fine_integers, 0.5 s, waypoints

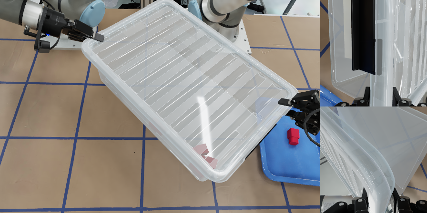R 302 -155 247, -2 89 -45, -47 -41 -78, 33. L 549 399 246, -59 -52 -61, -46 -41 79, 32. Camera 873 0 805, -50 6 -87, 2 100 6
30167,-15513,24705,-19973,4787,3281,3314,54873,39932,24602,20754,-9253,-4572,3244

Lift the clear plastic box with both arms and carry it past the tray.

32807,-17462,24529,-20193,4005,3765,10,53393,39652,24527,21022,-8447,-4177,0
